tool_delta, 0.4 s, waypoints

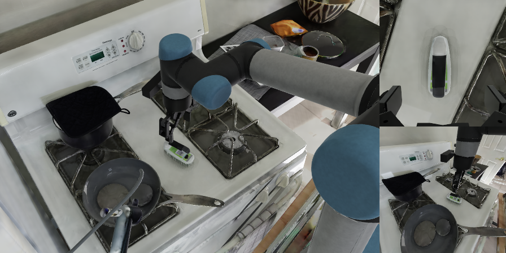R -27 790 661, 1 100 0, 53 0 85, 85. Camera 921, 0 76 65, 100 -1 0

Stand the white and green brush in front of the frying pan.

R497493496500501500501
